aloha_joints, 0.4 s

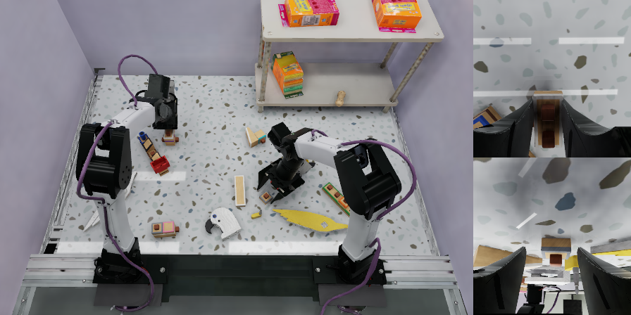R joints 30 108 65 -48 -15 79, 232 -88 18, -15 21 -97, -77 -64 -2, 58. L joints -9 116 82 -24 -4 -8, 469 241 49, 54 -1 -84, 0 -100 2, 31. Camera -170 15 961, 49 0 -87, 0 -100 1
[-0.152, 2.023, 1.438, -0.419, -0.072, -0.133, 0.36, 0.524, 1.883, 1.126, -0.835, -0.262, 1.377, 0.67]

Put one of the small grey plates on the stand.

[-0.153, 2.030, 1.444, -0.438, -0.073, -0.134, 0.00, 0.530, 1.899, 1.131, -0.852, -0.259, 1.379, 0.68]
